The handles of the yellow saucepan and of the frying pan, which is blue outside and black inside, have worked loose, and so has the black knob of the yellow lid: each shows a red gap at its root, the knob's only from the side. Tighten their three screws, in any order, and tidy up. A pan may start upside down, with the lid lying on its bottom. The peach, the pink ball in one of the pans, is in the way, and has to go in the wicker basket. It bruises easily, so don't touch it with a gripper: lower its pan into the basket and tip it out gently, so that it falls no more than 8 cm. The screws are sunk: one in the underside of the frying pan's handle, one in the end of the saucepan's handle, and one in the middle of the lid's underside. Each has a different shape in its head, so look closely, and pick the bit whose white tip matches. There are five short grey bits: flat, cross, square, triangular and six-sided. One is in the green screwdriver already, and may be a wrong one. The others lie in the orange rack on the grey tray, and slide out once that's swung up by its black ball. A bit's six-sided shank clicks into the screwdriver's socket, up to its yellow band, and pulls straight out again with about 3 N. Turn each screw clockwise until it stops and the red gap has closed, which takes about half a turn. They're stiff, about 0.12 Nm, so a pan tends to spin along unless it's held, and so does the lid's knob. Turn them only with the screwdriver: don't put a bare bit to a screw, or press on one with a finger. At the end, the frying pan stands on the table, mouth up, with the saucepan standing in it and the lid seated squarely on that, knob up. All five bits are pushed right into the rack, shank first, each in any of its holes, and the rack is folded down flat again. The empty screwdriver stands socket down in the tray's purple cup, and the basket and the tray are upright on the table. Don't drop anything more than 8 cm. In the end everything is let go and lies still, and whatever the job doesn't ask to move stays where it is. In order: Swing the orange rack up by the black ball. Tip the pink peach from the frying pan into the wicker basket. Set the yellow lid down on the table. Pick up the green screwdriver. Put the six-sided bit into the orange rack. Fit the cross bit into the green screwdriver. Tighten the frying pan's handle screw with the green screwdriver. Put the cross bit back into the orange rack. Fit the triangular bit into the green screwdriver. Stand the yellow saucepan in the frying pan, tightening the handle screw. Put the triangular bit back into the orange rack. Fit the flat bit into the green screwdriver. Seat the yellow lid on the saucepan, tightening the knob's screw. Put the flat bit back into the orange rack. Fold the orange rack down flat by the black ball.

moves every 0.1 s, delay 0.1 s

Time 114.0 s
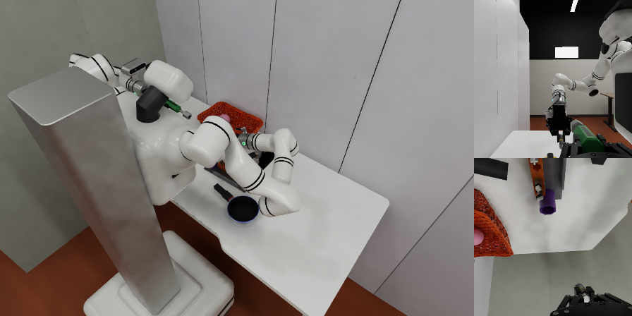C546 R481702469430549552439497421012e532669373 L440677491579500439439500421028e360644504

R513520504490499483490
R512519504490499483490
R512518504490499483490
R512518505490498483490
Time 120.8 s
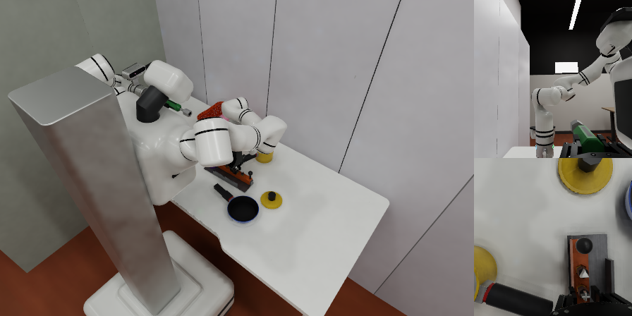C546 R503749469500600500441500420015e527658422 L441677491579489440439502421028e365652503

R501500500500500500486
R501500500500500500490
R501500500500500500490
R500500500500500500490
R500488501
R500477502
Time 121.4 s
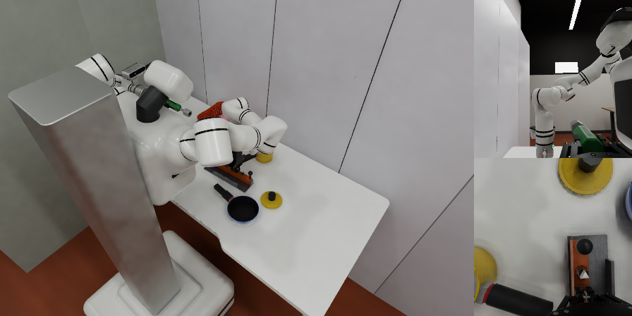C546 R503747469500600500441500420012e528657423 L441677491579489440439502421028e365652503

R501468502
R500464502
R501463502
R497469504506496503490
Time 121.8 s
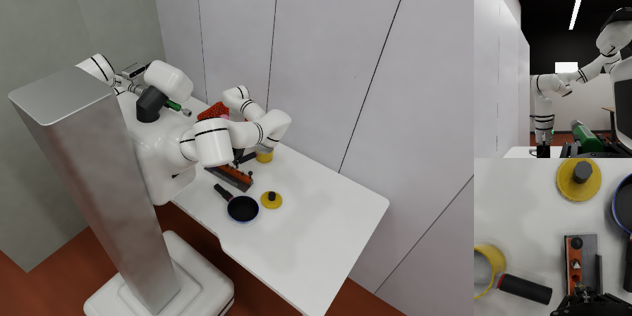C546 R503733470500600499440500420012e531653422 L441677491579489440439502421028e365652503

R492474505512493505490
R491485503514493506490e516513469
R491493504515493507490e513519464
R491497502515493507490
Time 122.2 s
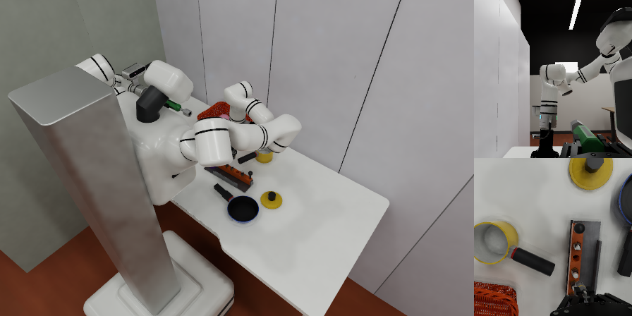C546 R499726472490598519450512414012e536654413 L441677491579489440439502421028e365652503

R491496502515493507490
R491495503515493507490
R491495503515494507490
R490494503515494507490
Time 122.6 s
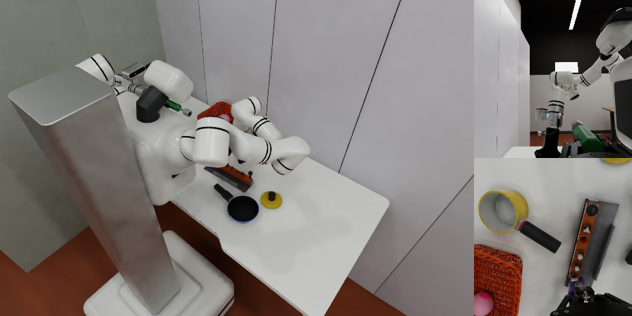C546 R494723474477589539459528413012e539660397 L441677491579489440439502421028e365652503

R490494502515493507490
R491492502516493508490
R490491501515494508490e489512458
R490488500514494508490e488509463
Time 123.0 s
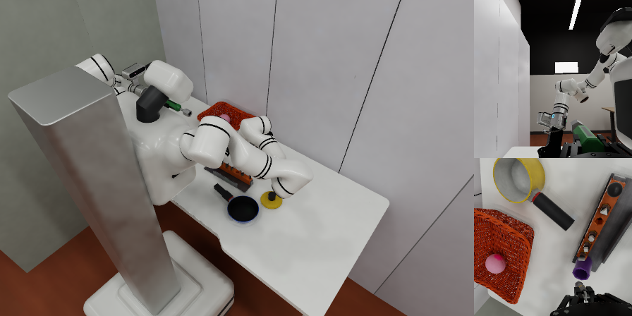C546 R490720475464575555467544417012e538664380 L441677491579489440439502421028e365652503

R488485499514493509490
R491481497514494509490
R492477496515494508490
R491473495514494508490
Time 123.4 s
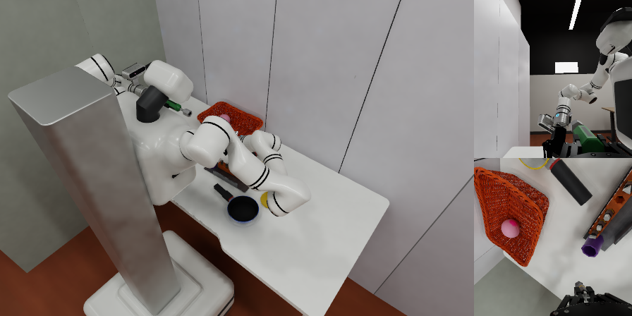C546 R484711475449557564473560425012e534666368 L441677491579489440439502421028e365652503

R491471493514494509490
R490469493514494509490
R489469493513493510490
R488467494515492509490
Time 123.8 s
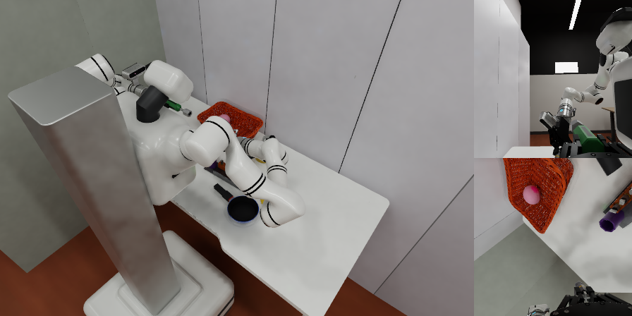C546 R480697471435534568474574438012e528668361 L441677491579489440439502421028e365652503

R488467494515493509490
R492480496508496506490
R494483497507496505490
R493480497510495505490
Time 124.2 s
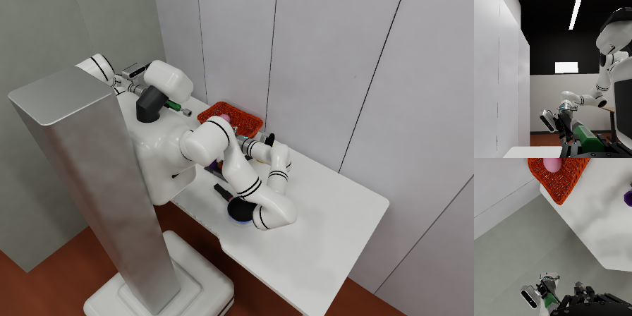C546 R477688469427518566473581448012e525672362 L441677491579489440439502421028e365652503

R492479497509495506490
R495487499505497503490
R496489500505498502490
R496487499506497503490 Le501496503
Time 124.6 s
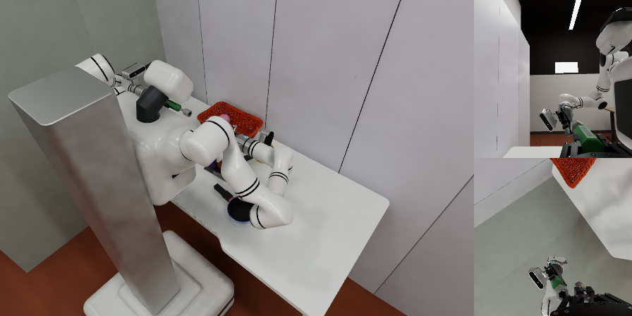C546 R475684468424511564472584453012e523673363 L441677491579489440439502421028e365652504

R496488499505497503490 Le501496503
R497490499504498502490
R497491499503498502490
R497492500503498502490
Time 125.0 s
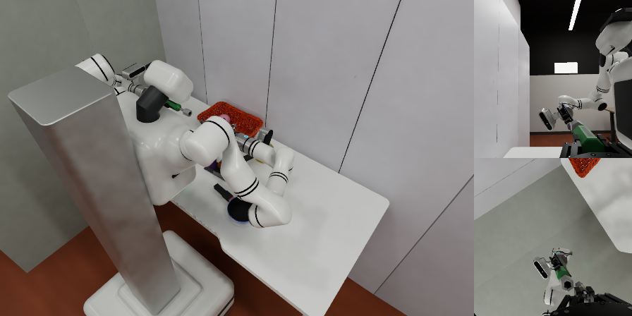C546 R474680467422505562471585457012e523675365 L441677491579489439439502421028e366651504

R497491500504498502490
R497491499504498502490
R498494500503499501490
R499497501
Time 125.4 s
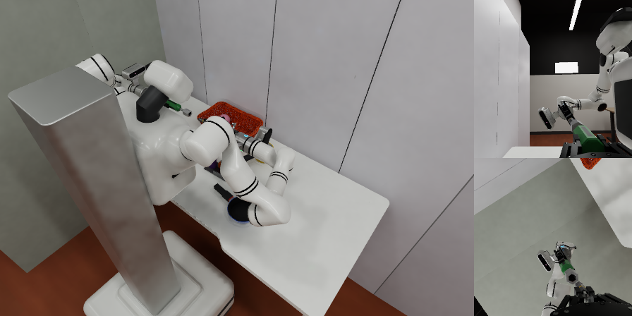C546 R473678467420501561470587460012e522675366 L441677491579489440439501421028e366651504

R500498501
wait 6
R488500507500502500490
R479500512500503500490
R478499511500503501490
